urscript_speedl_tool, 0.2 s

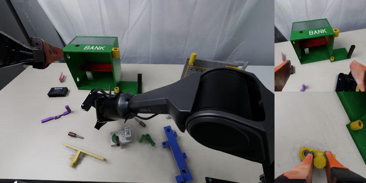R -118 436 333, -17 79 59, 54 -43 72, 18. L -235 132 277, 19 46 87, 97 4 -24, 99. Camera 481, 0 70 72, 100 0 0

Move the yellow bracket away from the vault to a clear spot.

speedl(in_tool([-0.010, -0.010, 0.016, 0.00, 0.00, 0.00]), a=5) # right
rq_move(255) # right
speedl(in_tool([0.000, 0.000, 0.000, 0.00, 0.00, 0.00]), a=5) # left
rq_move(0) # left
